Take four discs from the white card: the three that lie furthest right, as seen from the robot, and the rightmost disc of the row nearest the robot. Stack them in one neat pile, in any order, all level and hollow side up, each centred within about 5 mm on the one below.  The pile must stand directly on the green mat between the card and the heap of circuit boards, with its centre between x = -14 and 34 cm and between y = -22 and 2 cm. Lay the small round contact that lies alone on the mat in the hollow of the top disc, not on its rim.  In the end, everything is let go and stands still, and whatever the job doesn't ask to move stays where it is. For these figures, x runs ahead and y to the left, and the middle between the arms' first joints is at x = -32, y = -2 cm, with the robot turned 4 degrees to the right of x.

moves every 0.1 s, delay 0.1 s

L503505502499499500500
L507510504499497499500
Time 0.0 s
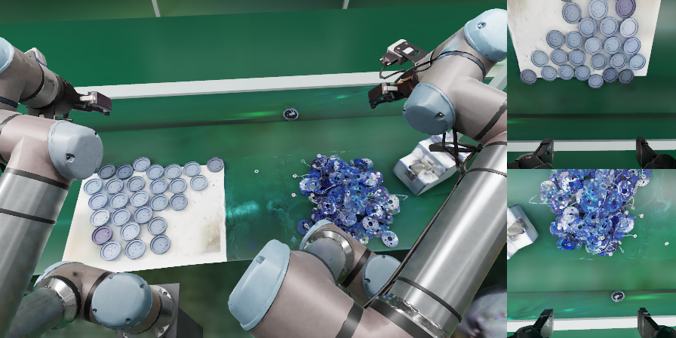C556 R584637392493589546400496492087 L402631379496586550400499493088

L516525509496494498500
L525540514494490497500
L536557520492486496491
L545570525490483495491
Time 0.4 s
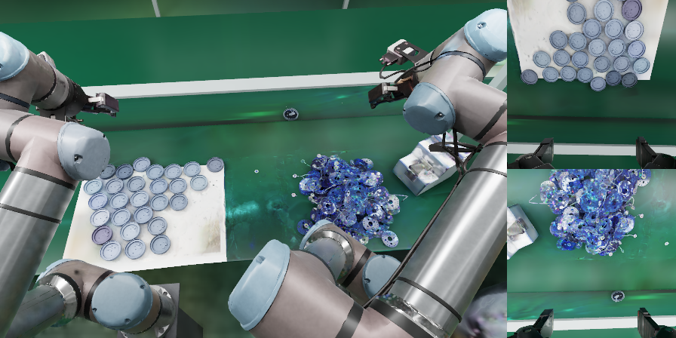C556 R584637392493589546400496492087 L405636381495588548401501489088

L552579528489481495491
L555585529488479494490
L557588530487479494500
L558589530487478494500
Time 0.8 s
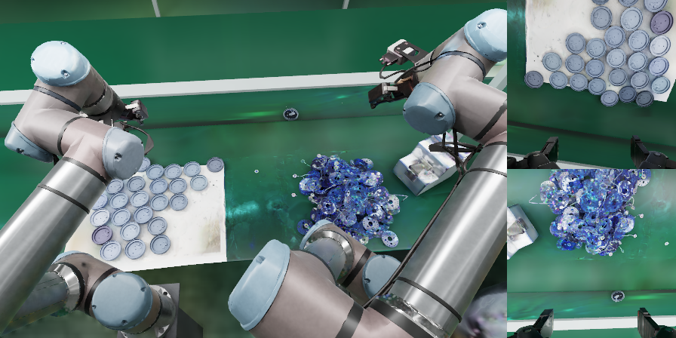C556 R584637392493589546400496492087 L417654388493592539404504474079

L558590530487478494500
L559590529487478494500
L559590529487478494500
L559590529487478494500
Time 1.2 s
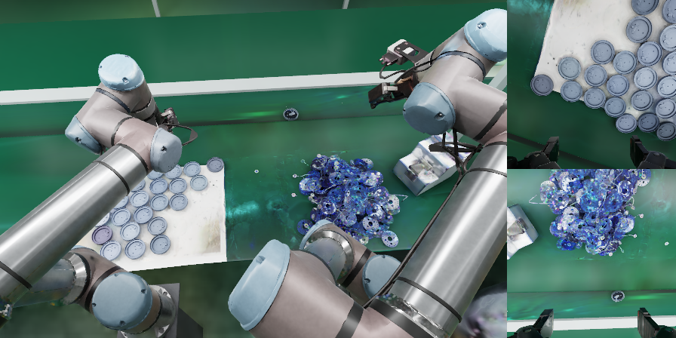C556 R584637392493589546400496492087 L430675396492596528410506456078

L558590530487478494500
L558591530487478494500
L559590531487478493500
L559590531487478493500
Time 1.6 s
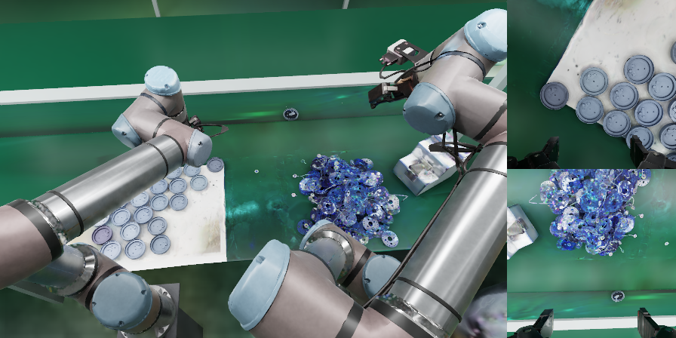C556 R584637392493589546400496492087 L444696404494599516420505440078

L555583529488479494500
L551577526489481494500
L541561521491485496500
L532548516493488497500
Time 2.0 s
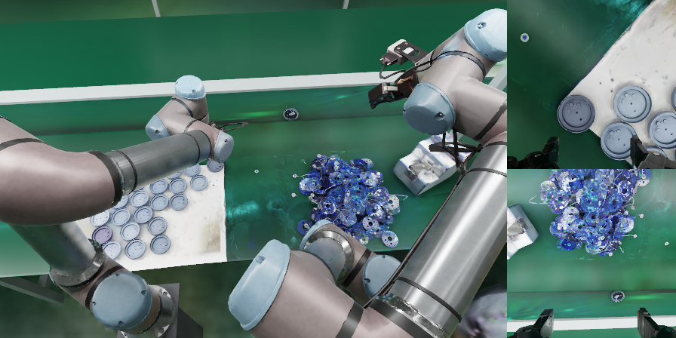C556 R584637392493589546400496492087 L457716411498600505432502427078

L521531511495492498500
L513519507497495499500
L507510504499497499500
L504505502
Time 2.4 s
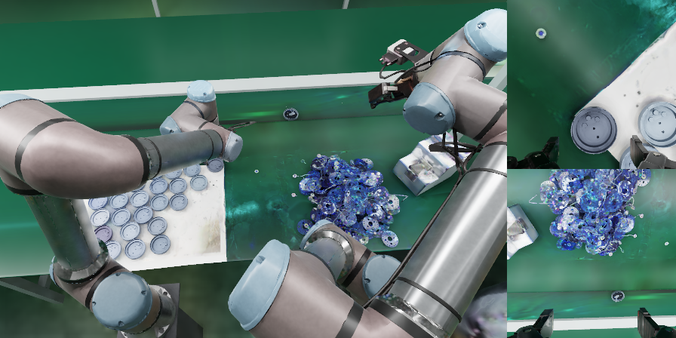C556 R584637392493589546400496492087 L462725415500600500438500422078

L502502501
hold
hold
hold
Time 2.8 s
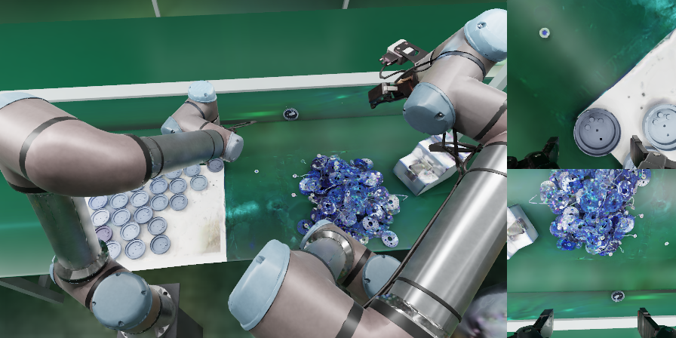C556 R584637392493589546400496492087 L463726415500600500439500421078

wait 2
L499503498
L499505497
L499513496
L499520495
L499526496
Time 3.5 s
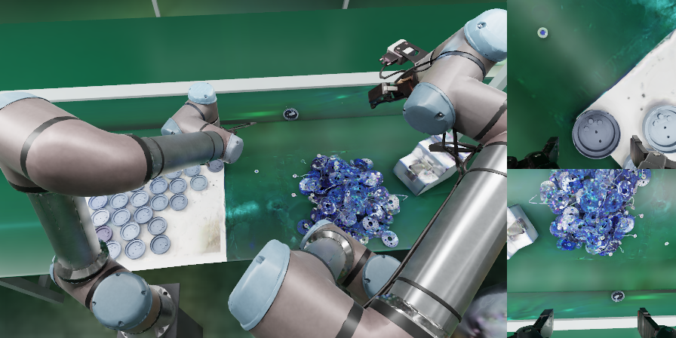C556 R584637392493589546400496492087 L463727415500600500439500421078

L500529497
L500526499
L500522499
L500515500
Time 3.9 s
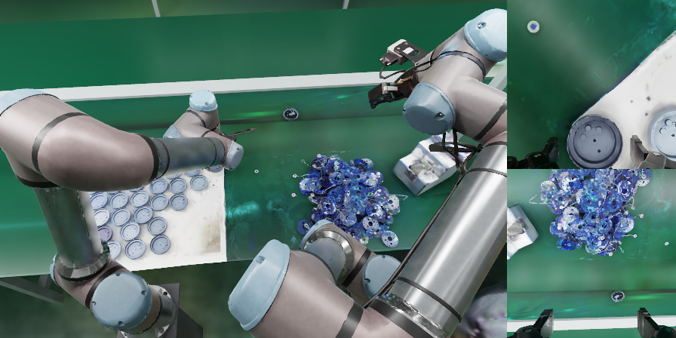C556 R584637392493589546400496492087 L463734414500600500439500421078

L500509500
L500504500500500500460
L500501500500500500460
L500500500500500500460
